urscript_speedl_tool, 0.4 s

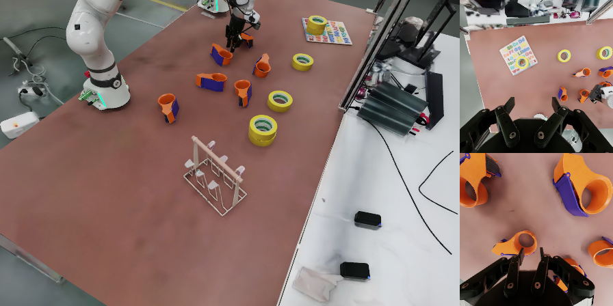R 51 768 1267, -20 98 -3, 48 7 -88, 42. L 460 321 1615, 0 100 2, -51 2 -86, 89. Camera 873, 5 80 60, 100 -6 0

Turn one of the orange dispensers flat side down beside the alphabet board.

speedl(in_tool([-0.001, 0.001, 0.002, 0.01, 0.00, 0.00]), a=5) # right
rq_move(136) # right
speedl(in_tool([0.000, 0.000, 0.000, 0.00, 0.00, 0.00]), a=5) # left
rq_move(0) # left
